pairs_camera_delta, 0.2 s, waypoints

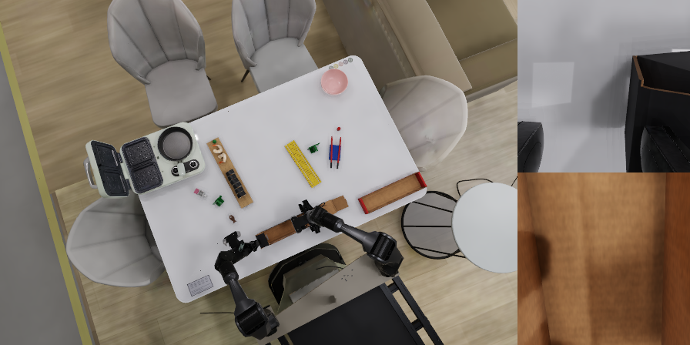R 226 213 1467, -7 18 98, -39 -91 14, 67. L -31 322 1412, 52 -14 84, 74 -42 -52, 47. Camera 1497, -1 -15 -99

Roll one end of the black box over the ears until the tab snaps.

R: position x=+0 y=+1 z=+0 rotation rx=+0.1 ry=-0.1 rz=-0.5 grip=-2 | L: position x=+47 y=-18 z=-10 rotation rx=+0.0 ry=+2.5 rz=-0.1 grip=+1
